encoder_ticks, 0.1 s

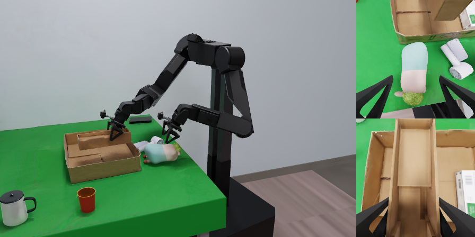R joints -45 -1 51 -61 -35 -52 56, 704 -27 140, 55 -3 -84, -14 -99 -6, 77. L joints 5 -27 -37 118 21 27 -70, 462 133 141, 52 -21 -83, -30 -95 5, 98. Torso joints 35. Base. Camera 1212 1541 827, -48 -81 -34, -86 51 0
1541,2039,2634,1353,1646,1459,2691,77,2107,1745,1627,3386,2288,2357,1248,98,35,0,0,2048

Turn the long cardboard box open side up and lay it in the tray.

1541,2014,2637,1431,1647,1478,2638,72,2111,1743,1616,3382,2272,2356,1237,100,35,0,0,2048
